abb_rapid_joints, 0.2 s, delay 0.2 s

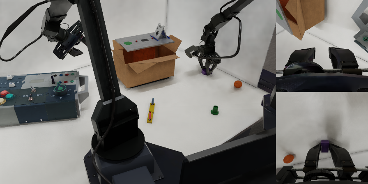R joints 2 32 12 -5 45 -79, 424 -290 18, 0 -6 -100, 100 -8 0, 25. L joints 12 19 12 -63 47 37, 512 262 188, 52 -56 -65, -4 74 -67, 29. Camera -395 415 586, 76 -33 -56, -39 -92 0
T_ROB_R: MoveAbsJ [1.9,32.2,12.0,-5.5,45.5,-78.8], vmax, fine, tool0;
T_ROB_R: g_MoveTo 25.5;
T_ROB_L: MoveAbsJ [11.9,18.8,12.3,-62.8,47.2,36.9], vmax, fine, tool0;
T_ROB_L: g_MoveTo 29.1;

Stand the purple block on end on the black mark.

T_ROB_R: MoveAbsJ [1.4,26.9,15.5,-4.7,46.4,-79.2], vmax, fine, tool0;
T_ROB_R: g_MoveTo 15.5;
T_ROB_L: g_MoveTo 28.4;
